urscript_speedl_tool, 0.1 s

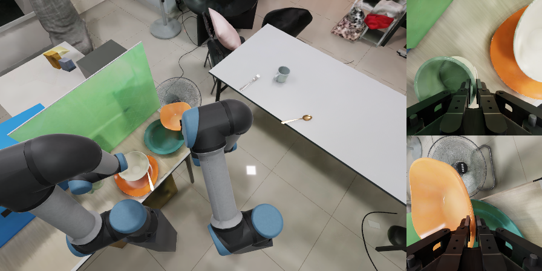R -103 1130 671, -27 78 56, 34 62 -70, 7. L -515 1110 377, 0 100 -1, 100 0 8, 8. Camera 1229, 1 87 49, 100 -1 0

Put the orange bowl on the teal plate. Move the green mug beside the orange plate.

speedl(in_tool([-0.121, 0.036, -0.040, 0.01, -0.14, -0.18]), a=5) # right
rq_move(255) # right
speedl(in_tool([0.000, 0.000, 0.000, 0.00, 0.00, 0.00]), a=5) # left
rq_move(255) # left
